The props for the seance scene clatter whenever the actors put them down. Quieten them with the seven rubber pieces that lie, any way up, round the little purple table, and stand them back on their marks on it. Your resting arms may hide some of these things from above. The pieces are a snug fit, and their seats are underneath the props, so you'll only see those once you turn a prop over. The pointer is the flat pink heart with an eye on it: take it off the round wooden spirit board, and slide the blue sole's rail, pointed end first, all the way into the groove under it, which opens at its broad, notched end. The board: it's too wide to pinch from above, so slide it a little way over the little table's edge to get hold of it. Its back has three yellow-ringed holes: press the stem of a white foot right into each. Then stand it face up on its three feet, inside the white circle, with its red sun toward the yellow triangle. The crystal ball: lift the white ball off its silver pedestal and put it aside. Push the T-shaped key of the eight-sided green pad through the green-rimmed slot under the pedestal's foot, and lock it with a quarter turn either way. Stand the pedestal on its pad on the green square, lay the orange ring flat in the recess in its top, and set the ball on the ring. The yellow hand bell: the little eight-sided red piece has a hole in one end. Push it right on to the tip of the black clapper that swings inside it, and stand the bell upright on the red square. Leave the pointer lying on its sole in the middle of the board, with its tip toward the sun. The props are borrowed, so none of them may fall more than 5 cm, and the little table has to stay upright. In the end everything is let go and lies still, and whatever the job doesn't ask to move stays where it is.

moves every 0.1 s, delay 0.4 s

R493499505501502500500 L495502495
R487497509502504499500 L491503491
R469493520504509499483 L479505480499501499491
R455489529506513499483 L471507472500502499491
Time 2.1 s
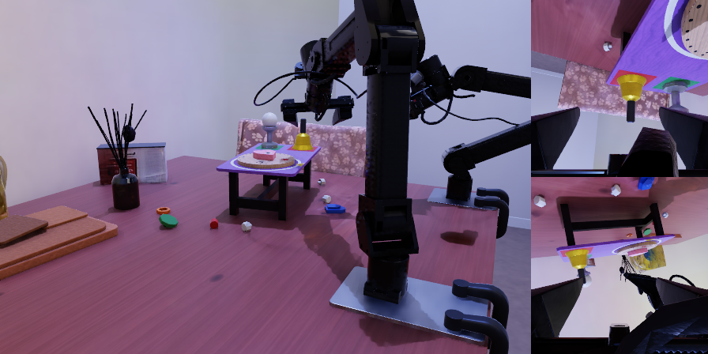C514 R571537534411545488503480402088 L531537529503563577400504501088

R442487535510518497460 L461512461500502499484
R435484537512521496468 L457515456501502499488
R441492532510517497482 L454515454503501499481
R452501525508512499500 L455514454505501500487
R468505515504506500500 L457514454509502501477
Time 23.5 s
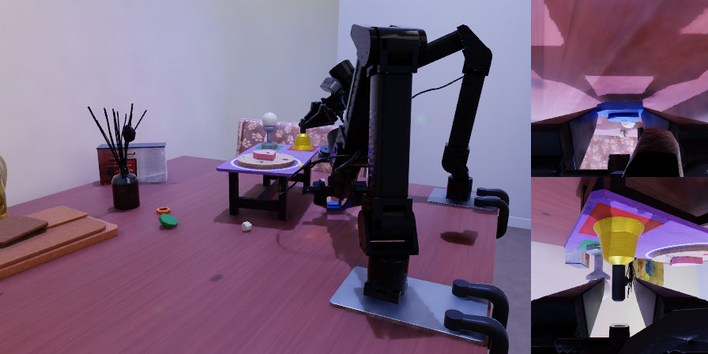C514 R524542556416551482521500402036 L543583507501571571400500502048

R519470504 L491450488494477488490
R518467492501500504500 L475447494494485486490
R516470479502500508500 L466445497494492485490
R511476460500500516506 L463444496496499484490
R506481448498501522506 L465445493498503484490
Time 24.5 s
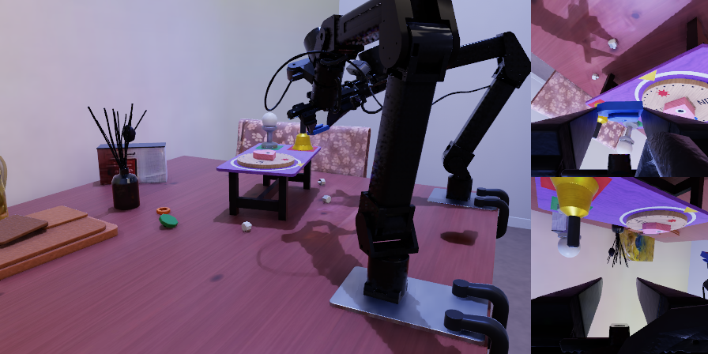C514 R535527539407532480523505403042 L528533500500577564411529465047

R487479446482502522500 L496482494503503494490
R486481458484502517500 L501490497502503497490
R485483469487502512500 L502494499
R485485484491502507500 L502496500
R488491493495502503500 L501495499
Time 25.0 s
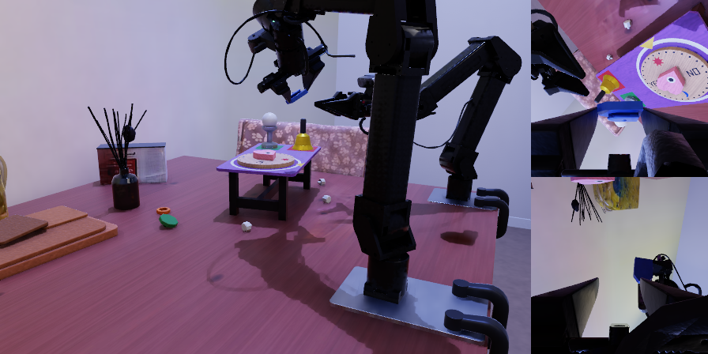C514 R529522508404492474527495404049 L517516497517572567419549468047

R493496500497502501500 L501495500
R497499501 L501497500
hold
hold
hold
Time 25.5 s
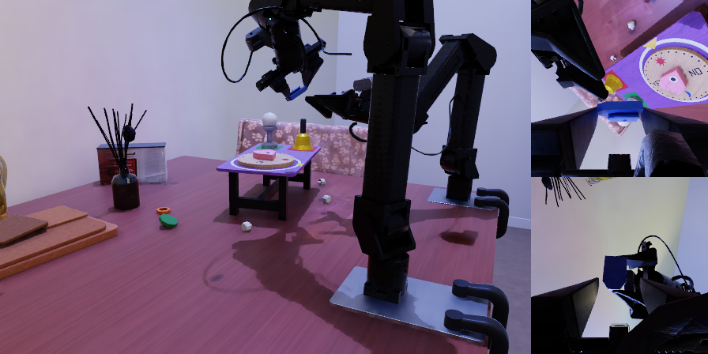C514 R523517496406476477527486405049 L517514497519571568419551469047

hold
hold
hold
hold
hold
R494499499498500500500
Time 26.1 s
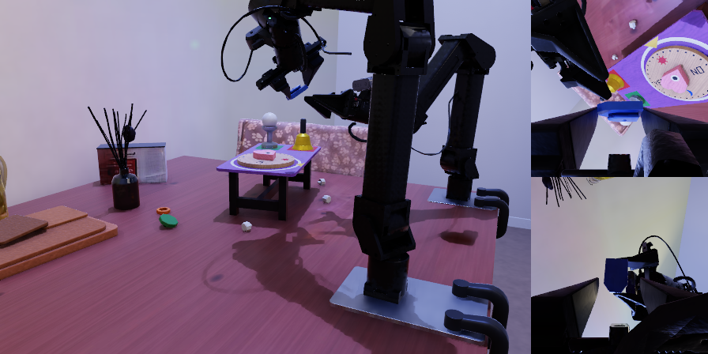C514 R522517496406476478526485405049 L517514497520571568419551470047

R488498499496500499500
R486498499496500499500
R486498499497500499500
R487500499
R489500498
R494501499500500499460
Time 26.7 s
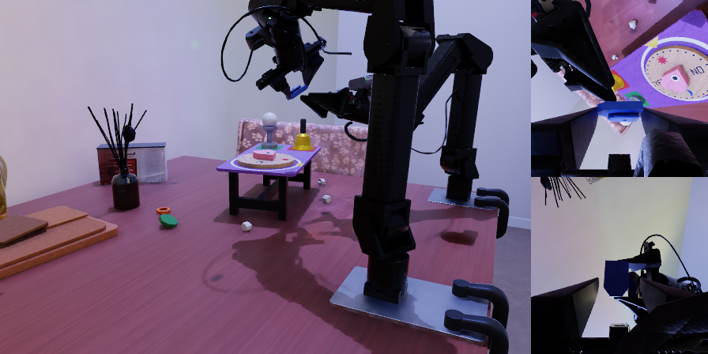C514 R519516496406475479526482405049 L517514497520571568419551470047

R498502499500500499460
R499502500500500499465
R499502499501499499469
R499502499501499499469
R499502499501499499469
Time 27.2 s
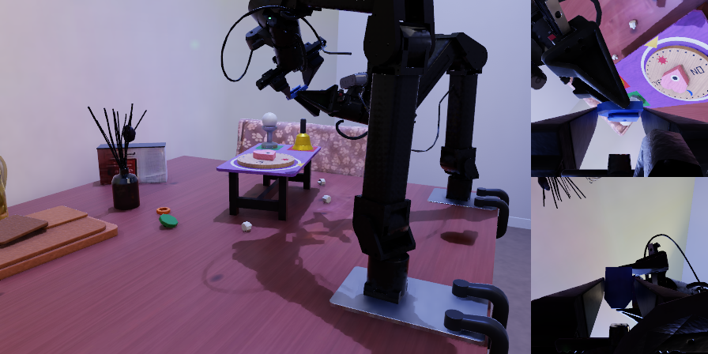C514 R515515495405475480525479405034 L517514497520571568419551470047

R500502499
R500502499
R500502499
R500502499
R500502499
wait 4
R502506504501501499490 L501500500500500500516
R504511508502501498490 L501500500500500500516
R513513520503502499490 L500500500500500500513
R523504529503502503490
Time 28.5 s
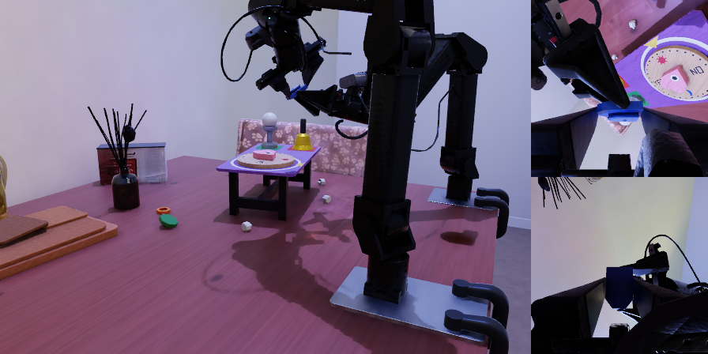C514 R514515495405475480526480406032 L517514496519571568419551470047

R530478528500500512490
R532459522498497517490
R527449514496496518490 L498496495
R521450508495496517490 L497491491
R513463505495497512490 L494484482
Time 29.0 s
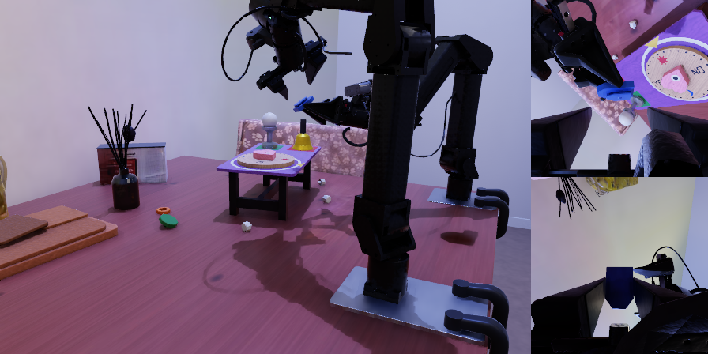C514 R520522502404480479525483405032 L517514497520571568419551470062

R509472504495498509490 L493479476
R505482504497500506490 L486490475497498506500
R504487503498501504490 L480505477494497512500
R503489504498501504490 L472526488491494519500
R503491503498501503490 L469542498490492523500
